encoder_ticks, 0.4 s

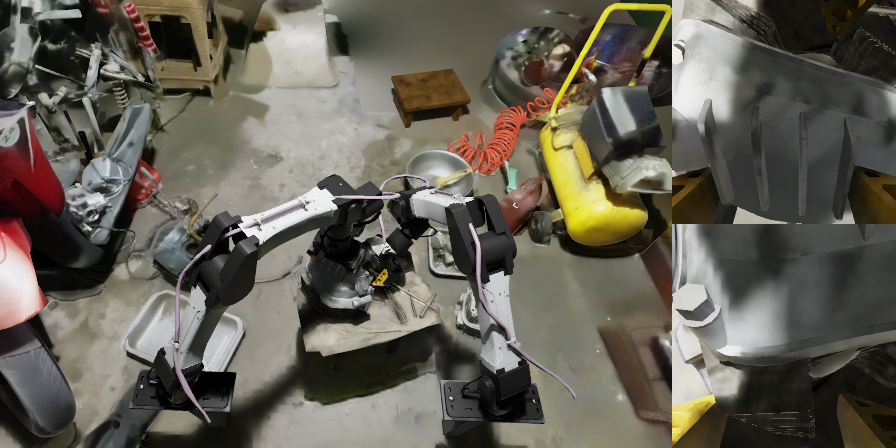R joints 22 135 92 -65 -49 -112, 295 -72 55, -47 63 -62, 80 60 -1, 58. L joints -49 126 112 -78 1 -24, 274 14 135, -3 3 -100, -42 -91 -1, 65. Camera -194 12 985, 56 0 -83, 3 -100 2
2298,3582,3093,1306,1488,770,58,1490,3480,3319,1158,2055,1774,65

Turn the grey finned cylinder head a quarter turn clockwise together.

2298,3579,3099,1305,1488,771,58,1491,3460,3328,1149,2056,1774,24
